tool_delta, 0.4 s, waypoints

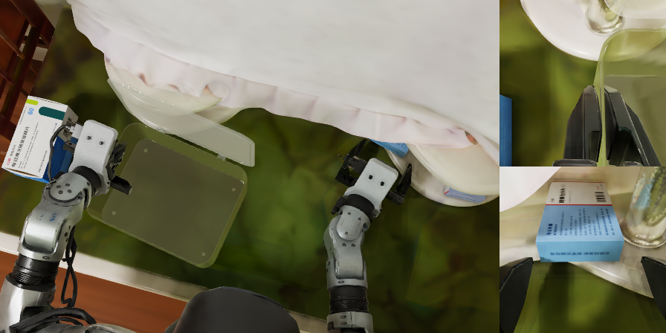R 233 959 243, 49 29 82, 86 0 -52, 80. L -214 918 253, 31 66 68, 91 0 -41, 3. Camera 974, 0 97 23, 100 0 0

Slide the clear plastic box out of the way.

R519524431515507497501 L499583496499501499497
